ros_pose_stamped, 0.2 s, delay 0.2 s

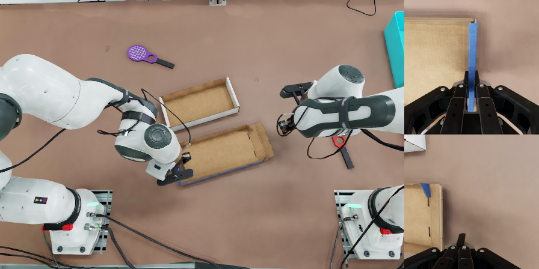R 273 -239 88, -7 25 -97, 27 -93 -26, 0. L 160 168 23, 0 0 -100, -30 95 0, 10. Camera -65 22 1036, 33 4 -94, 1 -100 -4
right_pose: {position: {x: 0.2730, y: -0.2393, z: 0.0885}, orientation: {x: -0.982, y: -0.141, z: 0.018, w: 0.128}}
right_gripper: {position: 0.0000}
left_pose: {position: {x: 0.1601, y: 0.1678, z: 0.0230}, orientation: {x: 0.152, y: -0.988, z: 0.002, w: 0.002}}
left_gripper: {position: 0.0098}

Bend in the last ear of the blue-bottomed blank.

right_pose: {position: {x: 0.2191, y: -0.2147, z: 0.0812}, orientation: {x: -0.987, y: -0.143, z: 0.011, w: 0.067}}
left_pose: {position: {x: 0.1601, y: 0.1679, z: 0.0230}, orientation: {x: 0.152, y: -0.988, z: 0.002, w: 0.002}}
left_gripper: {position: 0.0000}
